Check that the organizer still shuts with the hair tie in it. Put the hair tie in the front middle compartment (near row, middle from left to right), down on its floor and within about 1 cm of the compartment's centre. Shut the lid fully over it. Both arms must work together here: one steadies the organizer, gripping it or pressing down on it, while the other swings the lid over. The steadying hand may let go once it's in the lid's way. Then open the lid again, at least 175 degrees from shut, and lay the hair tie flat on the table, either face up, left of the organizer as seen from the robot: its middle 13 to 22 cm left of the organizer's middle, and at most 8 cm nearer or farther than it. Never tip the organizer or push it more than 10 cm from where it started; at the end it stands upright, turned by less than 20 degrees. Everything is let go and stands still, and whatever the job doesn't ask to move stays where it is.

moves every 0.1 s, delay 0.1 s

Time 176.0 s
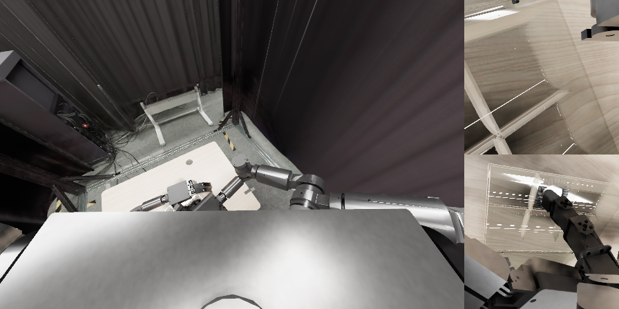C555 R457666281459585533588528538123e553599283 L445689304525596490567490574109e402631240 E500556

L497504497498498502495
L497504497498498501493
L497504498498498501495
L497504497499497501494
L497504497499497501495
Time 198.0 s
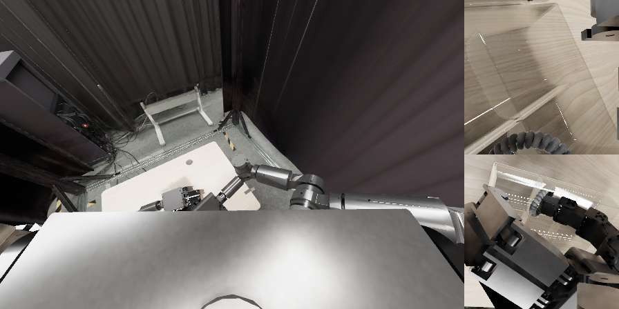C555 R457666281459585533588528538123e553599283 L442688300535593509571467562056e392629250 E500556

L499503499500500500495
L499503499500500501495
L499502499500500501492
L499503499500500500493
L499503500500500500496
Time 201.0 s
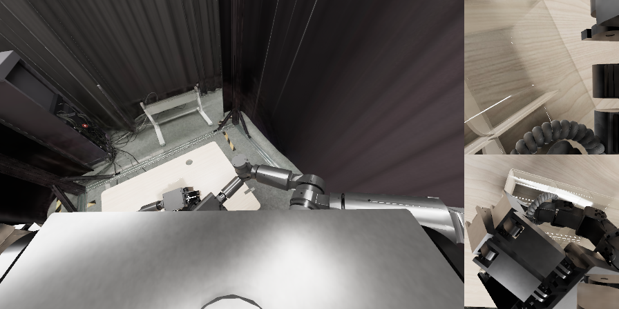C555 R457666281459585533588528538123e553599283 L442689300533594509572468562014e390629250 E500556

hold
hold
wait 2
L500500500500500500495
L500500500500500500495
hold
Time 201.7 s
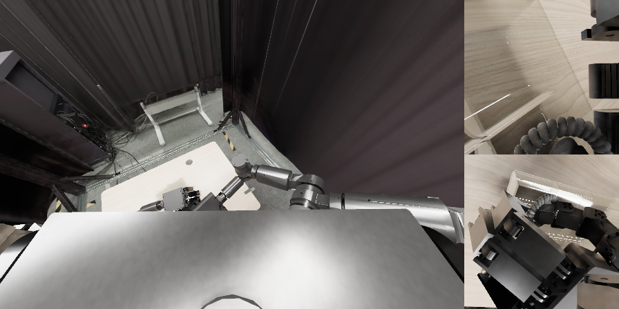C555 R457666281459585533588528538123e553599283 L442689300533594509572468562007e390629250 E500556

hold
hold
hold
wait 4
L500499500
L500497501
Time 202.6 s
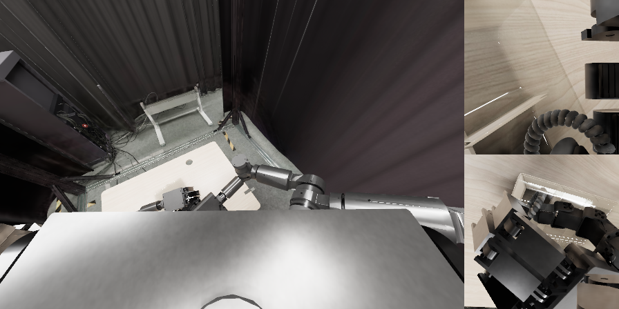C555 R457666281459585533588528538123e553599283 L442689300533594509572468562007e391629249 E500556

L499495501
L499493501
L499489500
L498485500
L497482498
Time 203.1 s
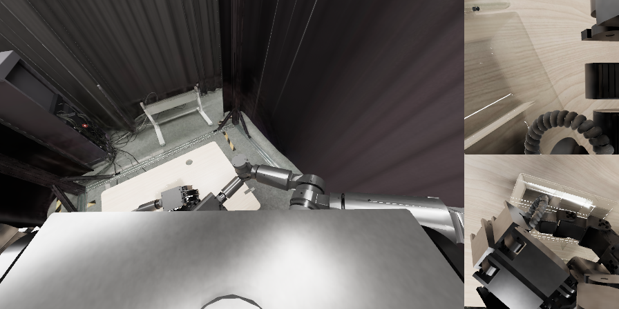C555 R457666282459585533588528538123e553599283 L441684301533594509572469562007e392630244 E500556

L496480497
L496483496
L497485497
L498492498
hold
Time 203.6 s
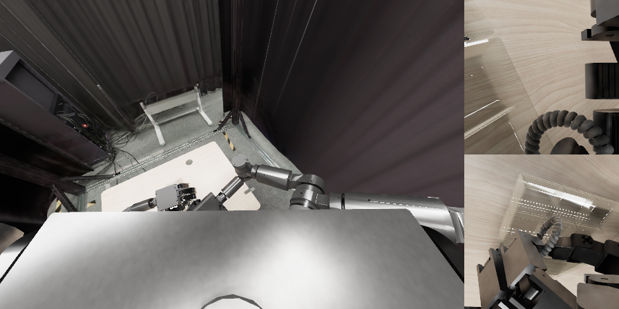C555 R457666281459585533588528538123e553599282 L440675300533594510572468561007e394631236 E500556

hold
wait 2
L494499497499498501500
L488499493498496502500
L477500487496492504500
L468500482495489506500
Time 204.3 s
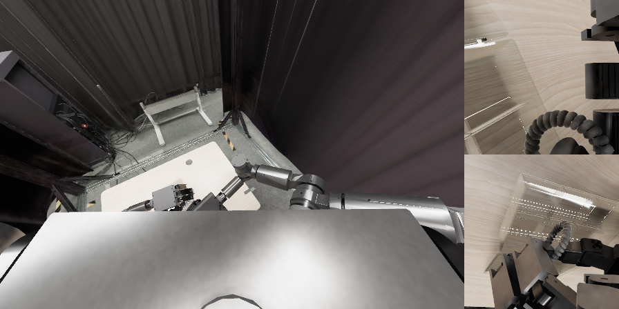C555 R457666282459585533588528538123e553599283 L434675297529595508569473567007e394630228 E500556

L464500479495488507500
L463501477495487506500
L463502479495486506500
L463503479494486506500
L463505480493483505500
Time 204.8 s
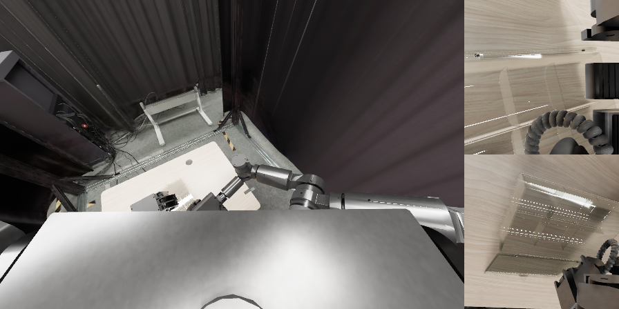C555 R457666281459585533588528538123e553599282 L414676286516599504552488585007e397627210 E500556

L463508480493481504500
L463509480493480504500
L463508480493480504500
L463509480493480504500
L464509481493480504500
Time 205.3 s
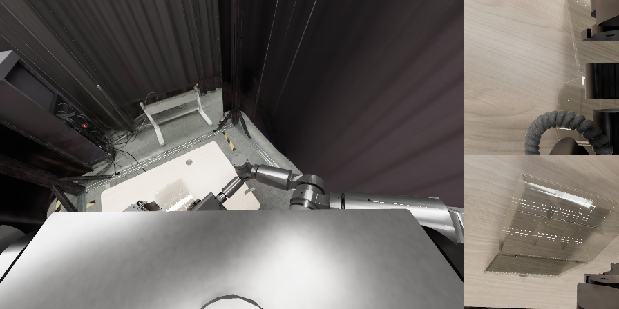C555 R457666281459585533588528538123e553599282 L393680275508600495517503598007e404622199 E500556

L472511486494484503500
L481514490495489502500
L488518494496492501500
L493521496497495500500e497500499
L497518498499497499500e494500498
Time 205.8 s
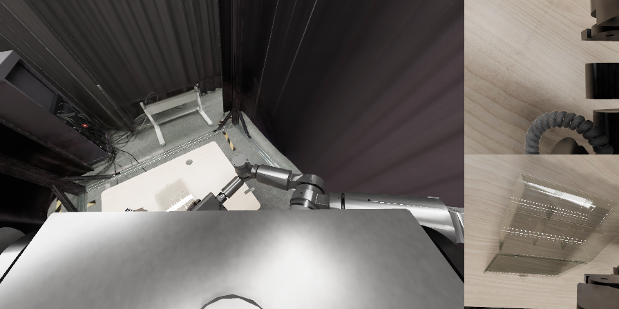C555 R457666281459585533588528538123e553599282 L383688270506599488496512599007e408620197 E500556

L498514499499498500500
L499510500
L500509500
L500508500
L500508500
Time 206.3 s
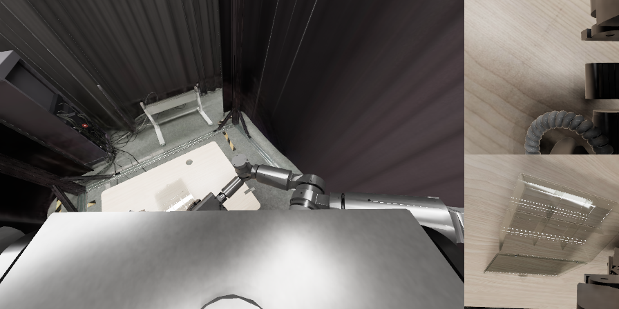C555 R457666281459585533588528538123e553599282 L382694269506599487494513599007e406621197 E500556

L500504500
L501501501
hold
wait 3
L500500500500500499507
L500500500500500500507
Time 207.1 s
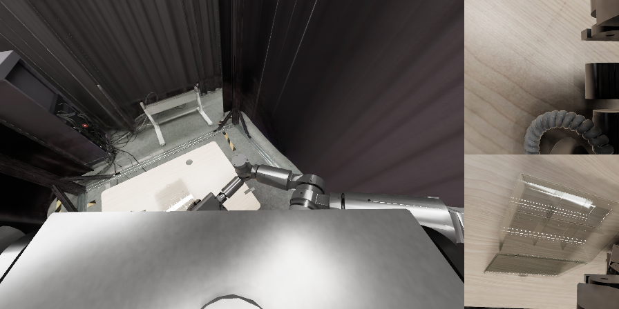C555 R457666281459585533588528538123e553599282 L382695269507599487494513599010e406622198 E500556

hold
hold
hold
hold
L500499500500500500513
L500498500500500500513
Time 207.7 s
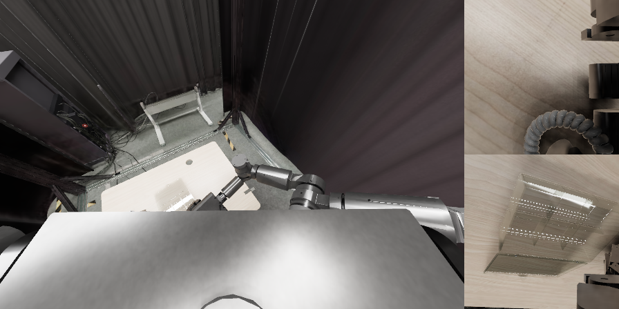C555 R457666281459585533588528538123e553599282 L382695269506599487494513599020e406622198 E500556

L500498500500500500519
L500497500500500500515
L500496500500500500514
L500495500500500500510
L500492499500500500505
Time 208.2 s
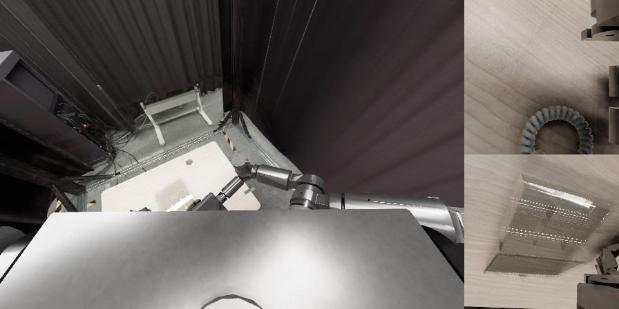C555 R457666281459585533588528538123e553599282 L383693270507599488495513599045e406621197 E500556

L500489499
L500494500
hold
hold
hold
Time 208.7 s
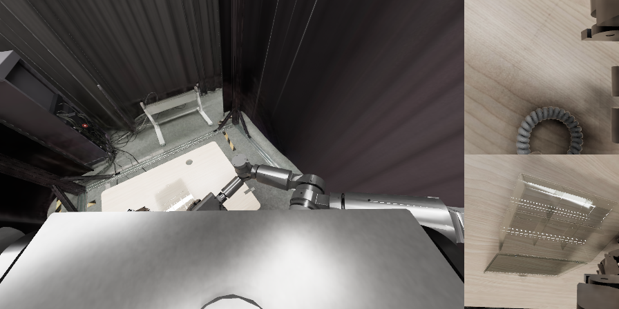C555 R457666281459585533588528538123e553599282 L383690270506599488495513599045e408620196 E500556

L500492499500500500508
L500485498500500500508
L501475496500500500518
L502466494500500500516
L505462489500500500524
L507462484500500500519e509476472
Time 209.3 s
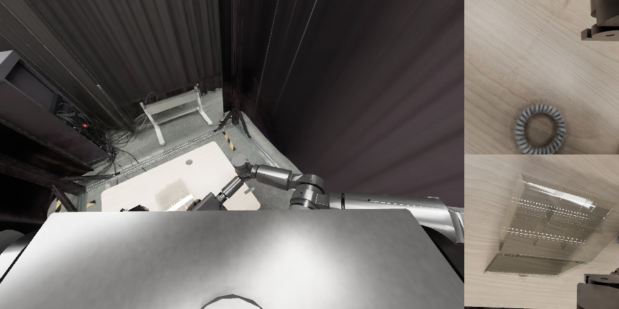C555 R457666281459585533588528538123e553599282 L384675267507599487494513599077e411615190 E500556

L509464481500500500524e508472470
L509466479500499500519
L507475485500500501515
L505483490500500501509e501481484
L502492495e497487487
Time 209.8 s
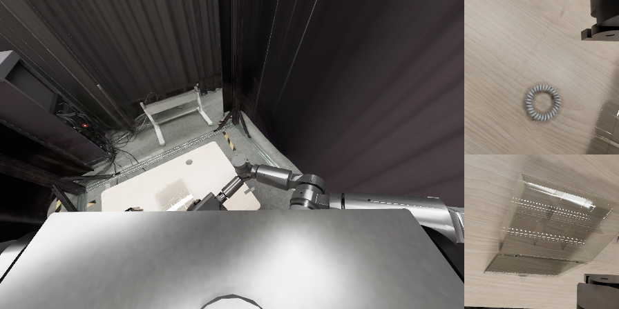C555 R457666281459585533588528538123e553599282 L388659259506599488494512599107e416604180 E500556

L500499498
hold
hold
hold
hold
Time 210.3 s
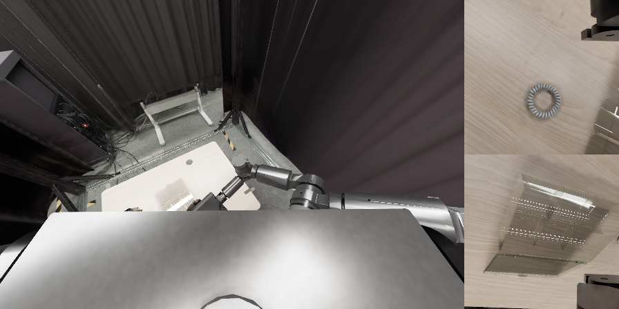C555 R457666281459585533588528538123e553599282 L388659258506599488494513599107e416601177 E500556

hold
hold
hold
hold
hold
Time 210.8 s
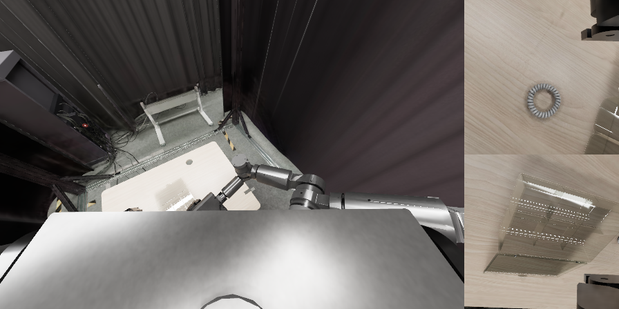C555 R457666281459585533588528538123e553599282 L388659258506599488494513599107e416601177 E500556

hold
hold
hold
hold
hold
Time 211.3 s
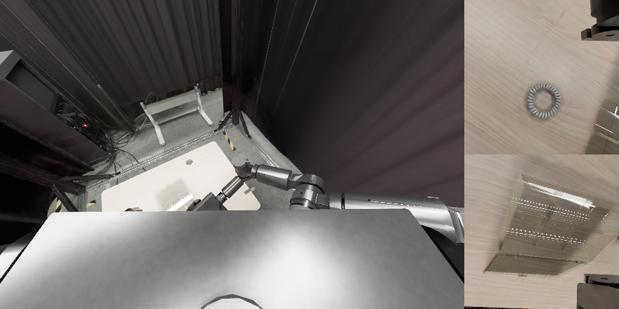C555 R457666281459585533588528538123e553599282 L388659258506599488494513599107e416601177 E500556

done
